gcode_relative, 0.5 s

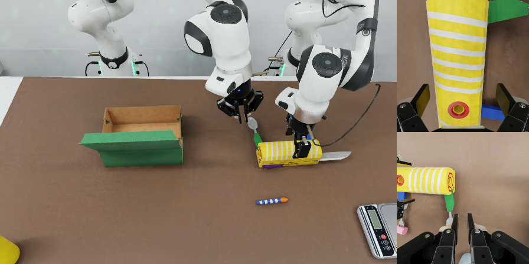R 475 96 169, 8 22 -97, 11 -97 -21, 15. L 507 263 69, 0 0 -100, -100 -8 -1, 87. Camera 1064 -33 896, -59 -1 -81, -1 100 0

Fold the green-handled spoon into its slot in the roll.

T1 G91 G1 X-3.2 Y13.0 Z-56.3 A0.0 B0.0 C0.0 S0.0
T2 G91 G1 X-0.3 Y1.7 Z-7.3 A0.0 B0.0 C-0.2 S83.6
